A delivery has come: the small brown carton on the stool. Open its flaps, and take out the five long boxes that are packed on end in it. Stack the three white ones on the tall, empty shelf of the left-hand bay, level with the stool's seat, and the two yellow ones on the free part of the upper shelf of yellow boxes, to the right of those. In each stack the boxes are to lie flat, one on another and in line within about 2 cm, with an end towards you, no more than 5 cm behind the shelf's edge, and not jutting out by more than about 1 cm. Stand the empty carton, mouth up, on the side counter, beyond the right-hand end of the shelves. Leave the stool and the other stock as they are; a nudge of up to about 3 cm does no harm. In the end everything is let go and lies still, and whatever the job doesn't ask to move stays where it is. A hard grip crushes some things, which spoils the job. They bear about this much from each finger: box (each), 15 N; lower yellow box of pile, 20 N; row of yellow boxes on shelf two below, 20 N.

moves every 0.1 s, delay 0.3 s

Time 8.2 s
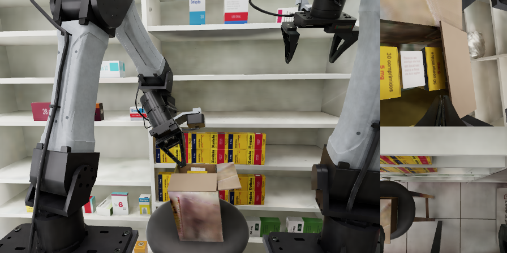C515 R570496386500590544600502496098 L496554371545574451487451414003

hold
L501504501
L501509502500499499500
L501516500
L502521498500498499500
L502515493
L503508491502499498500
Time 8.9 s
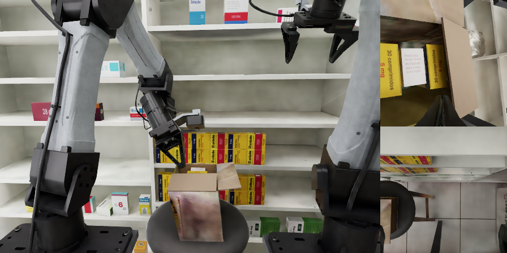C515 R570496386500590544600502496098 L496555372545574450487450414003

L503503490
L503501491502499499500
L504497497503499498500
L505495500503499498500
L505495500502499498500
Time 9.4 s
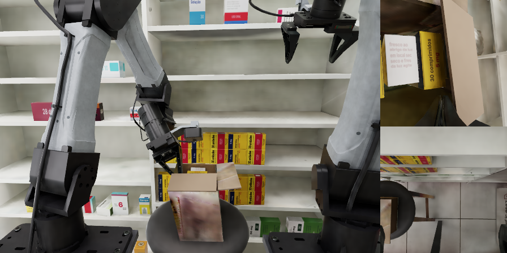C515 R570496386500590544600502496098 L494562367544574449488448415003

L505495500502499498500
L505495500502500498500
L505495500502499498500
L505495500
L504496499
L504497499
L503499499
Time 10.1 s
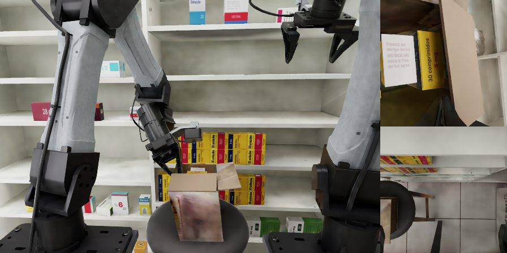C515 R570496386500590544600502496098 L494561367544574450488450414003

hold
hold
hold
hold
hold
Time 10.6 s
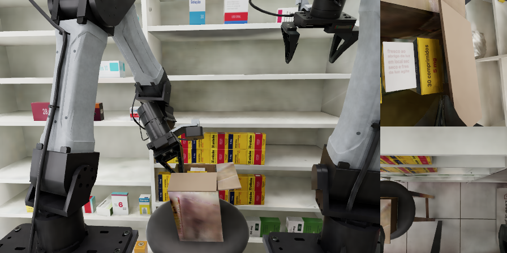C515 R570496386500590544600502496098 L495561367546574451488450414003

L499495495499501501500
L498489491497500501500
L498483486
L497479482497500501500
L497478475497500501500
L497480470497499502500
L498488466498499501500
L499496466500499501500
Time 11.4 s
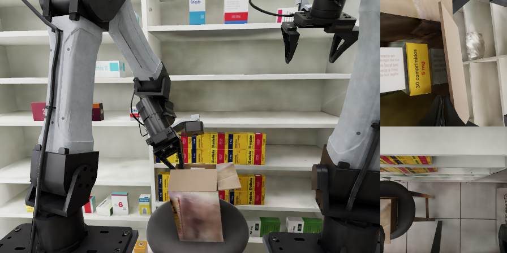C515 R570496386500590544600502496098 L496556364546574452488451414003

L500508469
L500516475
L500519484
L500517490500499500500
L501500499
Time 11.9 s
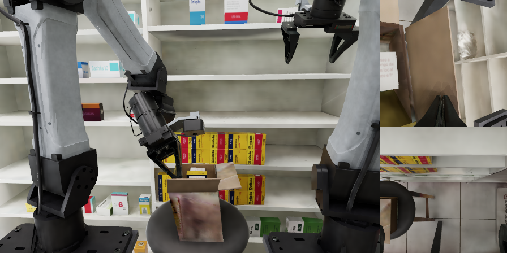C515 R570496386500590544600502496098 L495554350545574451487450414003

L502486503500499501500
L495472508501494505540
L489462512501489508540
L479467514501481513533
L470476516500475518513
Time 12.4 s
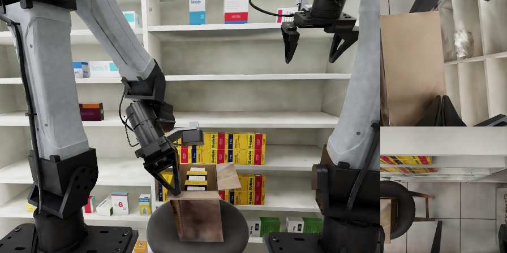C515 R570496386500590544600502496098 L494556346545574450489449415012

R494505495498502500468 L466484515498471521506
R489510491495504500468 L465486517498470521500
R473521486490505500483 L465486519499470521500
R461528483487506500500 L465486519500470521500
R448539481482507500500 L465486519500470521500
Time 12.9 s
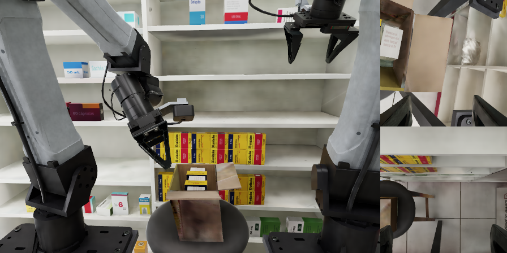C515 R569497386500590543600502496075 L489545351548580465517452414054

R443547481479509500500 L464486519501470522500
R440549480478509500500 L463485520501469522500
R439550480477510500500 L463485520501469522500
R437548480478510500500 L462485520501468521500
R434546481479509501500 L461485520501468521500
